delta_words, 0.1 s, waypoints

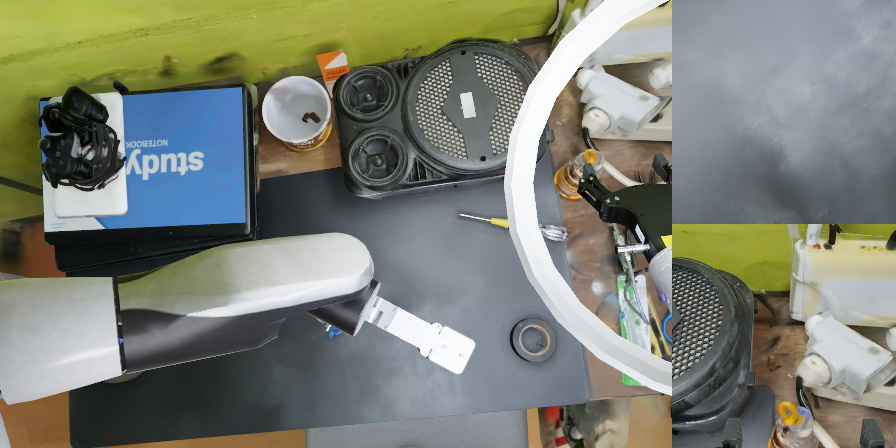R 240 663 158, -9 60 80, 99 1 11, 69. L -81 797 26, 1 100 1, -45 1 -89, 3. Camera 856, -13 98 16, 99 13 0

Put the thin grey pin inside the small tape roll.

L right 33 up 4 near 9 tipaway 1 cw 3 tipright 1 close 3
